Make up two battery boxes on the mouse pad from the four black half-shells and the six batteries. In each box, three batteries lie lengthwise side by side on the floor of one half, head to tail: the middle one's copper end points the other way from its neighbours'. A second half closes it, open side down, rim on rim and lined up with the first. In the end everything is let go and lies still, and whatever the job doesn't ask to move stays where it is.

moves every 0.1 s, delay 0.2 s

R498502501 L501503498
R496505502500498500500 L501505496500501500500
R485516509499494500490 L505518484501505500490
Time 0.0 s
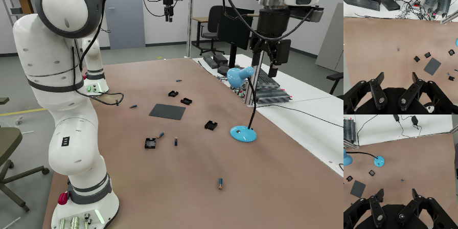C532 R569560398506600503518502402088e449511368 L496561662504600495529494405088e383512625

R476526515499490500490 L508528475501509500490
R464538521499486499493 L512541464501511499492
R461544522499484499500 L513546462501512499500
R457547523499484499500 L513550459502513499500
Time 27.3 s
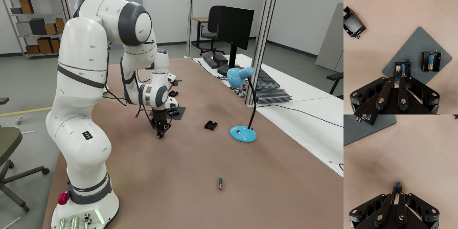C532 R484676472500600500583500444013e460522399 L483672552499600500542500409020e406528592

R500487501500500500487 L499494500
R500478501 L499488500
R500472503500496501490 L500483504
R500475505500492501490 L501483507
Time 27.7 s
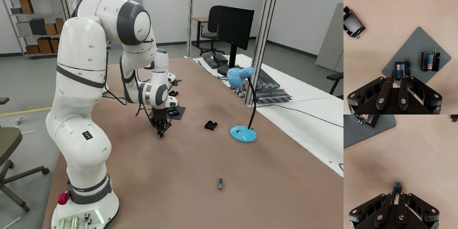C532 R485672473500600500582499443013e458521398 L483670551500600500542500409021e405527593

R505486514500482501490 L506490524
R508493522500473501490 L510496538501501501500
R512500529500466501490 L515500555500502500514
R513501531500463501490 L517499560500502500514
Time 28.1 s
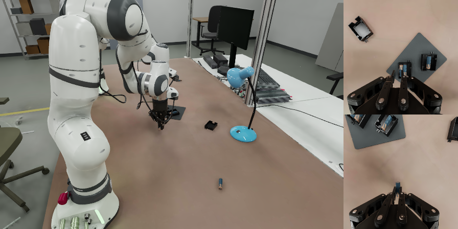C532 R487664477500600500594499467013e457520395 L486665560499600500542501409021e403524597

R513501532500462501490 L518499563500502500511
R512500532500462501490 L518500563
R514500532500462501490 L518500561499502500500
R513500532500462500490 L519500562
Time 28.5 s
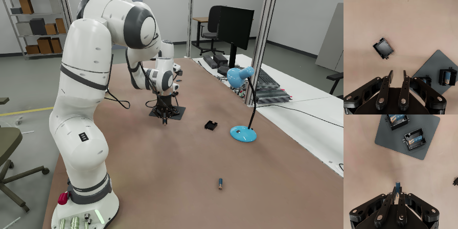C532 R492664490500600500597500523013e464525401 L493665586499600501540501408036e405524605

R513500532499462500490 L519501563499502500500
R512501532499462501490 L520501562
R513500532500462501490 L520501561500502500500
R514500533500462501490 L520500562500503500500
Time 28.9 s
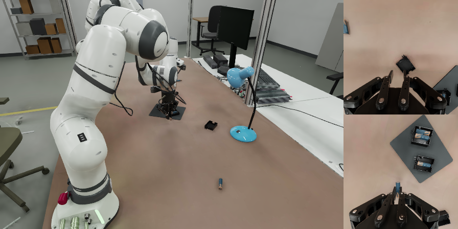C532 R497664503501600499568500573013e472533406 L500665613500600500538500407036e409525613

R512500532500462501490 L519500561
R512500533499461501490 L520501562500502501500
R513501532500461501490 L520501562
R513501532500462501490 L521502561499502500500
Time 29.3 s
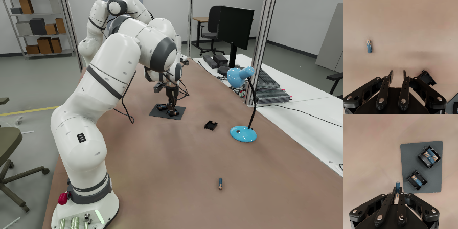C532 R503664516501600500516500599013e479543412 L508665640500600500535501406036e414530621

R511501529500467501490 L518503554
R510502526499471500490 L515505547499502500500
R505502518500480500490 L511505526
R502502511500489501490 L507503512
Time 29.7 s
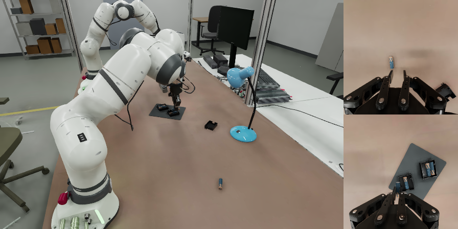C532 R508665527501600500466501594013e482553417 L515666664500600500533500405036e419536629

R501501503500496501490 L502501502
hold
R498501502
R498501502
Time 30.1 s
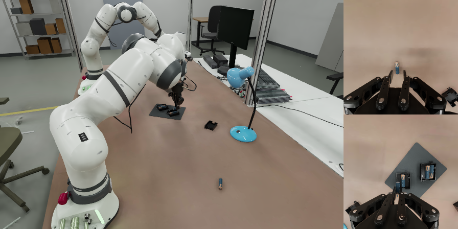C532 R509665529501600500458501591013e483557419 L516667667500600500532500405036e421539631

hold
hold
hold
hold
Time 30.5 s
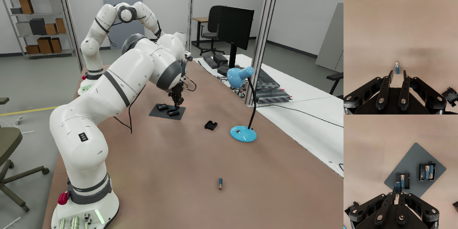C532 R509666529501600500458500591013e483557420 L516667667500600500532500405036e421539631

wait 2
R498501499 L500502501500499500500
R496501498 L500504502500498500500
R491506496 L500511504501495500500
R489509495 L501517505501494500500
R492512496501499500490 L501521504501496500500
R497511497 L501520503500497500500
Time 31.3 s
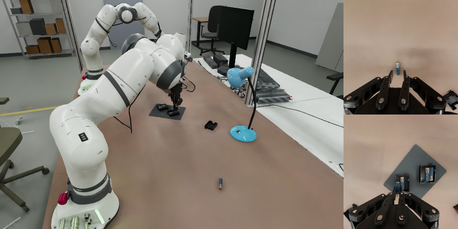C532 R505668529500600499458501591013e483557420 L516671668499600500537500407036e423541632

R501508499 L501512501500499500464
R500505500 L501506501500500500464
R501502500500500499514 L501501500500500499467
R501501500500500499509 L500500500500500500476
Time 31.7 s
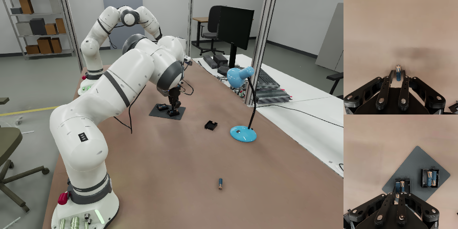C532 R504671528500600500457500590013e483558419 L516677669499600499539500408023e425545633

R501500500500500499509 L500498500501500500486
L499497500501500500487
R501494500 L499487500501500500487
R501488500 L499477501500499500487
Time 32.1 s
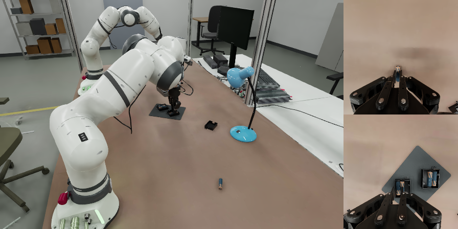C532 R504671528500600500457500590022e483557419 L517677668499600499539500408013e425544632

R503483497500502500500 L496471494
R505483495499503500500 L494473488
R520490486499511498500 L489486469
R531496480498518497500 L486494456
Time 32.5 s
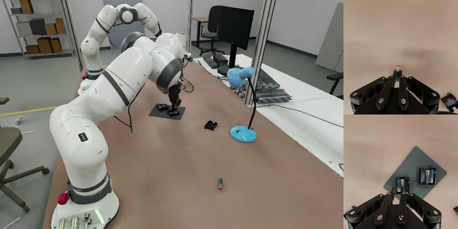C532 R506665527501600500459501591022e483555418 L516667666499600499539499408013e421539630

R546501471498524495540 L482499442
R553501467498528493540 L481499439
R556500465498530492540 L479499438
R555500466499530492540 L480499438
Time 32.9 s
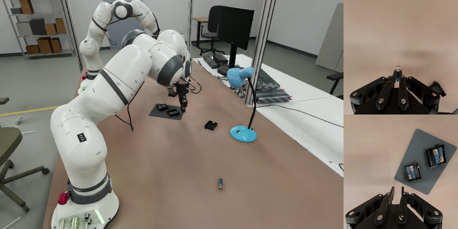C532 R524665517507600495493506600034e484552415 L510665644499600499539499408013e416532623

R555501467500529491540 L480500438501499500490
R556501468500529490536 L480499438
R548503472500525491527 L480499438
R541505477501521492518 L481499438501499499490
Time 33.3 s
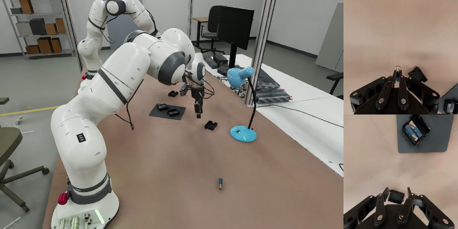C532 R548665502517598488538504592070e486552413 L503665617498600499540500408013e411527614

R525506487501513495509 L481500439
R514505493500506497500 L481500439
R503502499 L481499439501498499490
L481499438
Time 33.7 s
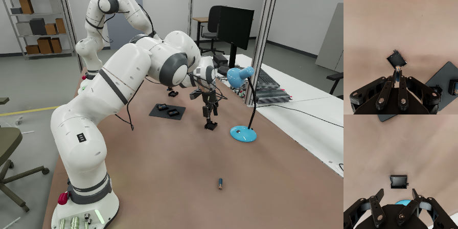C532 R560667495521597485557500582088e487553412 L495665590499600499540500408013e407525606

L481499438
L482500438
L484501442
L485502443
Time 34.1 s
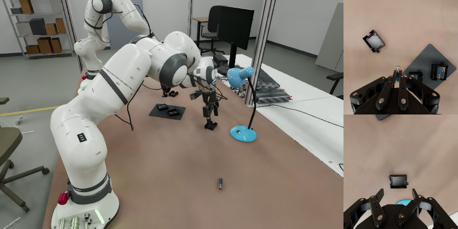C532 R560667495521596485557500582088e487554413 L487665563500600500541500409013e404525598

L489503458
L492502471
L497502490
L499500497
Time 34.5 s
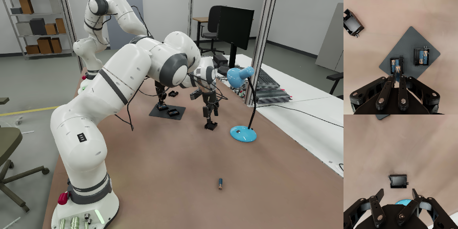C532 R560667495522596485557500582088e487554413 L482666544499600500542500409013e404526592

hold
hold
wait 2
R499503500 L502501502
R498505501 L504503503
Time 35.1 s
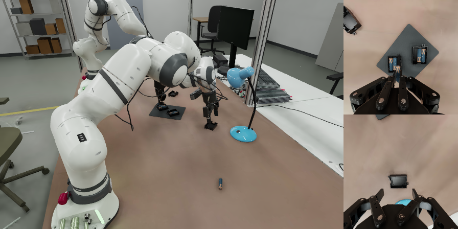C532 R560667495522596485557500582088e487554413 L482666543500600500542500409013e404527591

R497512502 L509507504
R496517504 L512511505
R497520503 L510512503
R499519503 L505512501
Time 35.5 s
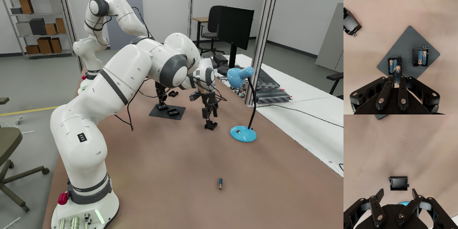C532 R559671496521596484557501582088e488556414 L485668544499600501542501409013e406528591

R501512502501501500460 L501507499
R502507501501501500460 L501504499
R501501501501500500460 L501501499500500500514
R500500501500499500460 L501501500500500500509
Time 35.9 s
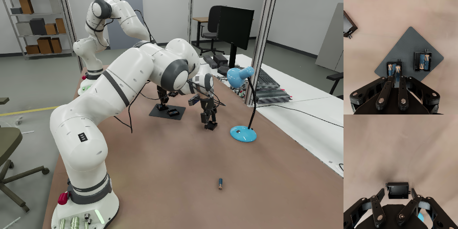C532 R558677496521596485558500582075e488559415 L486672545499600501542501409013e408530590

R500498501500499500460 L500501500500500500509
R500496500500500500460
R500486500500500501460 L500494500
R499477499500500501460 L500488500
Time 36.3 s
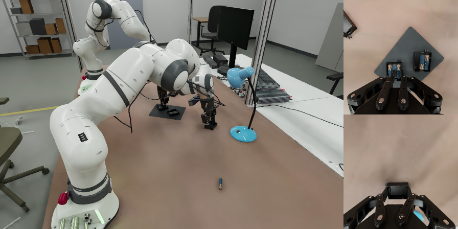C532 R558677497522596485557500582064e488558415 L486672545499600501542501409022e408530591

R493469496501503505490 L500481500498498500500
R487468492501506508490 L500480500497497500500
R475471488505514515490 L502479498490491498500
R466474488508522519490 L504478496484486497500
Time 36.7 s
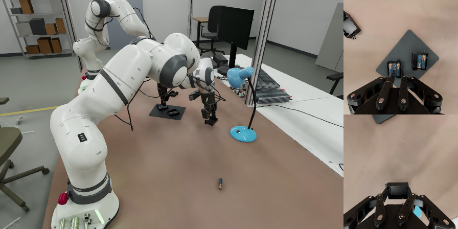C532 R556666495516598484561503579064e488553411 L487665545500600498544499410022e406527593

R458475486509527524490 L506474496476480497540
R455474486508530527490 L507471495472477498540
R453472490505530529490 L509468492469477500540
R455471491503529529490 L506471492471480502540
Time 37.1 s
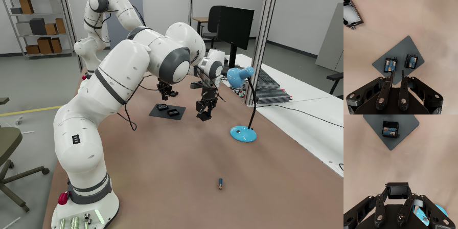C532 R540655490479598496584520550064e489546402 L491654543509595469567472432033e402522600

R473483496502516517490 L505481494480488501536
R477484500502516516490 L506479495478487503527
R468478506501524521490 L508472492472482507518
R466470511504528526490 L511464494466482508510
